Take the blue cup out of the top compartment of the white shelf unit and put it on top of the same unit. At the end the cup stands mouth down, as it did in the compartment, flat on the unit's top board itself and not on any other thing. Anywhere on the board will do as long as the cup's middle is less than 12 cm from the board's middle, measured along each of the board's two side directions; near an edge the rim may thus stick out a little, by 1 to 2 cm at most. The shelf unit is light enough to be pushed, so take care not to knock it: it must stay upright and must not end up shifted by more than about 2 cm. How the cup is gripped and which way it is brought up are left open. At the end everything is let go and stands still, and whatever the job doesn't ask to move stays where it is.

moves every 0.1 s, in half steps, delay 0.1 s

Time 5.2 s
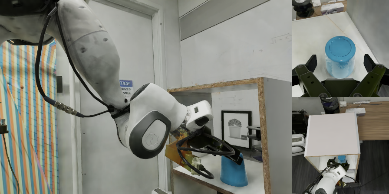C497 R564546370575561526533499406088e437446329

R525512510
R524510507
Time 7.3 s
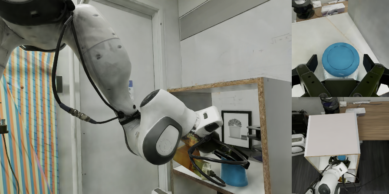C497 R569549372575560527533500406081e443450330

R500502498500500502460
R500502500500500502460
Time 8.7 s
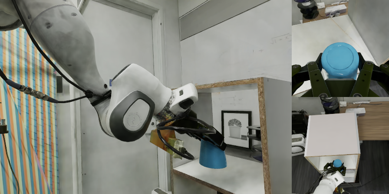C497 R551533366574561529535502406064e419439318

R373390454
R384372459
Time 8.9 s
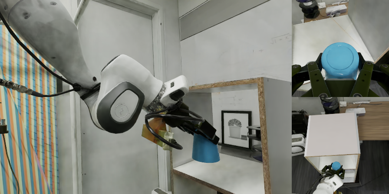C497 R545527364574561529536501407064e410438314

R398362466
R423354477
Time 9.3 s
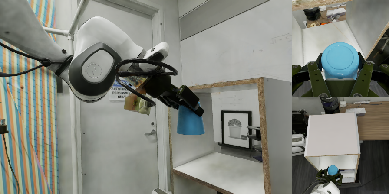C497 R534506359574561529535501407064e386440303

R476352502
R489352509
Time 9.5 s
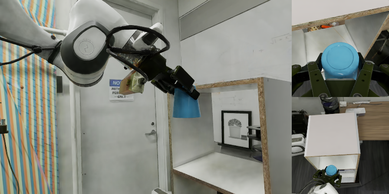C497 R532495358574561528535501406064e380442300

R499354516
R532370528
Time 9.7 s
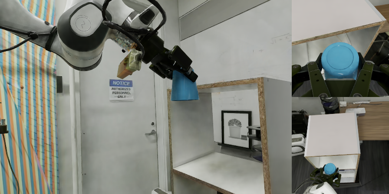C497 R532483357575561528535500406064e376443299

R562386538502496502490
R585424547
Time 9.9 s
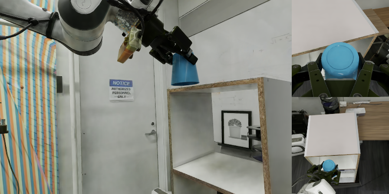C497 R533472357575560527535499406064e377443298

R601458552
R609480557502496504490
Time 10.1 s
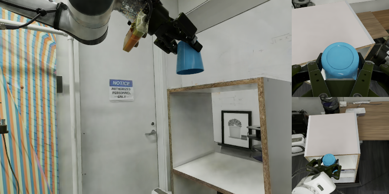C497 R538466359576560527534499406064e381442300

R611496557502496504490
R609500555504494502490
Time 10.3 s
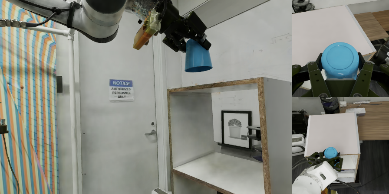C497 R545464362575560526534499406064e388439304

R607502553504494502490
R580498541504494500490
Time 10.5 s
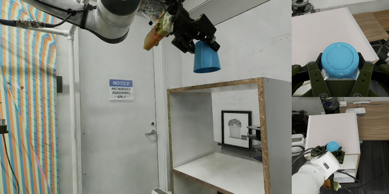C497 R552465364575561526534499406064e395438307

R572506537504494498490
R562512534504494498490
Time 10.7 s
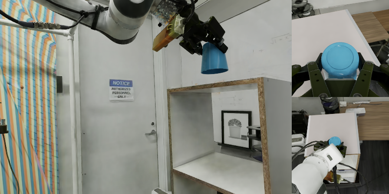C497 R558466366574562526533499406064e401438310

R556516534504494496490
R550516531504494496490
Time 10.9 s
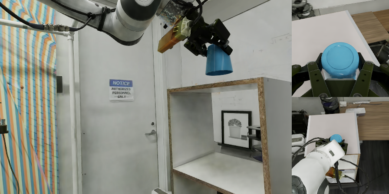C497 R562467368574562526533499406064e405437311

R540512529504494496490
R529512524504496496490
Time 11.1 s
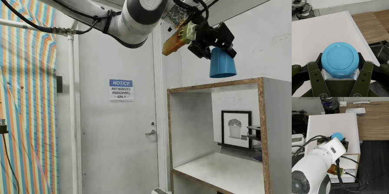C497 R565469369574562526533499406064e408437313

R521512519504496496490
R515512517504496496490
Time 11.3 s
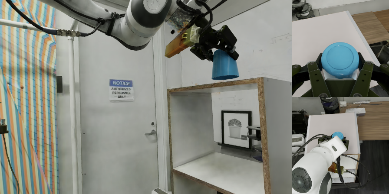C497 R567471370574563525533499406064e410438314

R511512515504496496490
R511514515506496496490
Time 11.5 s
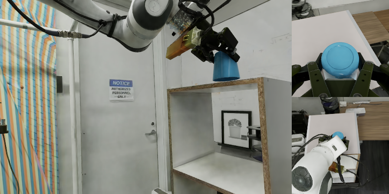C497 R568472370574563525533499406064e411438314

R509516513506496496490
R507514512506496496490
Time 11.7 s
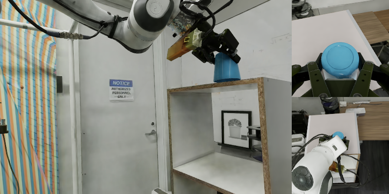C497 R568473370574562525533499406064e411438315

R503512512504496496490
R501506512504496496490
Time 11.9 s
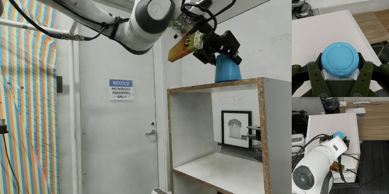C497 R569474370574562525533499406064e412438315

R499504512504496496490
R497502512504496496490
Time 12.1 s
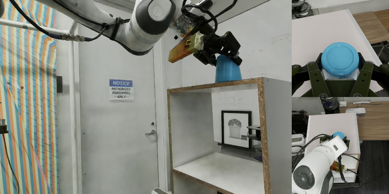C497 R569474370574562525533499406064e412438315

R497502512504496496490
R497504510504496498490
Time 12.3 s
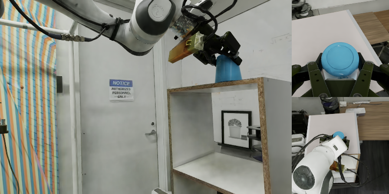C497 R569474371574562526533499406064e412438315

R498502506
hold
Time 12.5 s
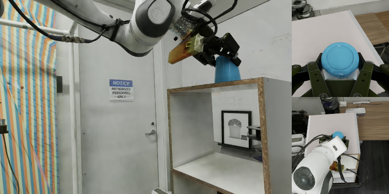C497 R569474372574561527534500406064e412438315

hold
hold
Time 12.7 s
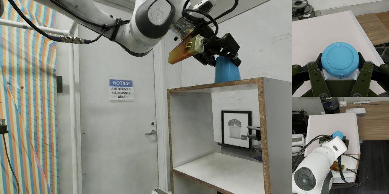C497 R569474372574561528535500406064e413438315

hold
R498500500500500500524
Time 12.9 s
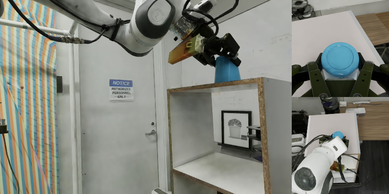C497 R569474372574561528535500406064e413438315

R498500500500500500524
R498500500500500500524
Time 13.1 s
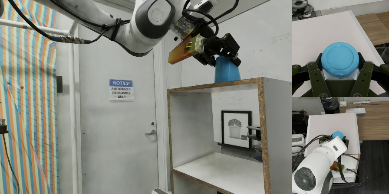C497 R569474372574561528535500406067e413438315

R498500500500500500518
R498500500500500500509
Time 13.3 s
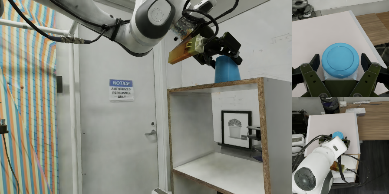C497 R569474372574561528535500406083e413438315

hold
hold
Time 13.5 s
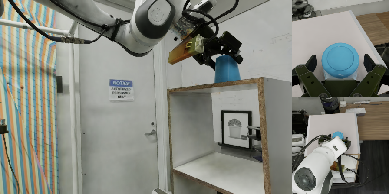C497 R569474372574561528535500406088e412438315

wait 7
R475480490
R451460481
R422438471
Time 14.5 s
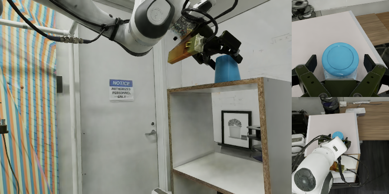C497 R568473372575560528535501406088e411438314

R398426462
R416446467
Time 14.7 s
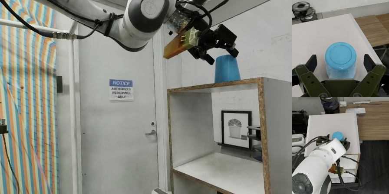C497 R564468370575559529536501407088e407438312

R442472472
R471500482496504504500
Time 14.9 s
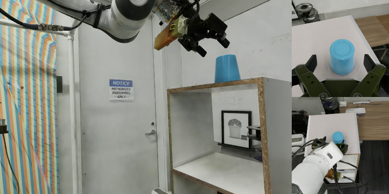C497 R557462368575559531537502407088e401438308

R493514488496504504500
R502516492494504504500
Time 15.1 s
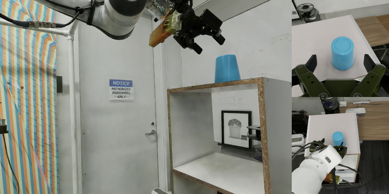C497 R554461368575559531537502407088e398438307

R504510492496504504500
R506504492496504504500
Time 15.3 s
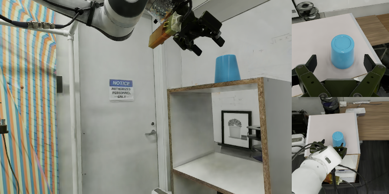C497 R554463367574560530537501407088e398438307

R506500494
R506498496
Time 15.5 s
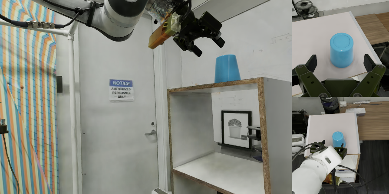C497 R554463367574561529536501407088e398438307

R508494500
R508494500
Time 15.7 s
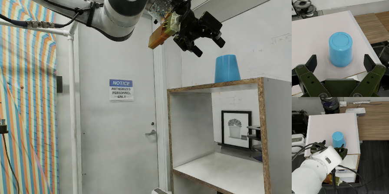C497 R554464366574561528536500407088e398438307

R506496502
R506498502
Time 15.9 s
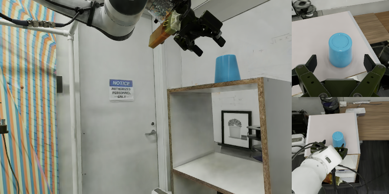C497 R554463366574561528535500406088e398438307

hold
hold
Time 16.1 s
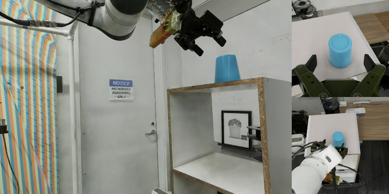C497 R555463367574561528535500406088e399438308

hold
hold
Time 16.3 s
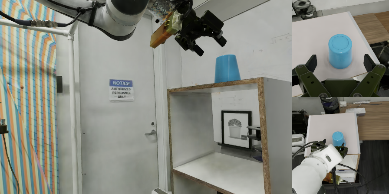C497 R555463367574561528535500406088e399438308

hold
hold
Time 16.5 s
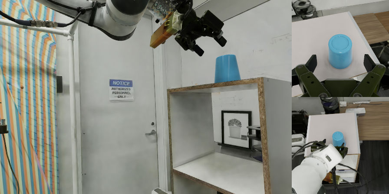C497 R555463367574561528535500406088e399438308

hold
hold
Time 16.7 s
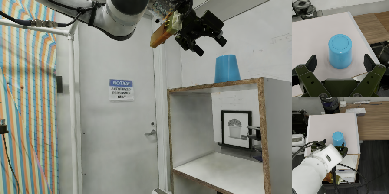C497 R555463367574561528535500406088e399438308

hold
hold
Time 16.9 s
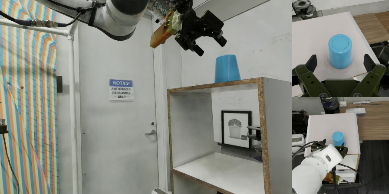C497 R555463367574561528535500406088e399438308

hold
hold
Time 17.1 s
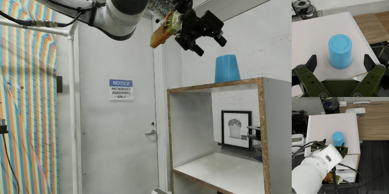C497 R555463367574561528535500406088e399438308

hold
hold
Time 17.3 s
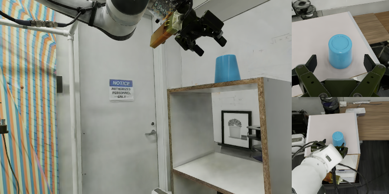C497 R555463367574561528535500406088e399438308

hold
hold
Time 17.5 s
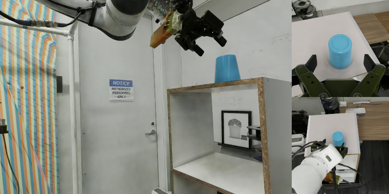C497 R555463367574561528535500406088e399438308

done
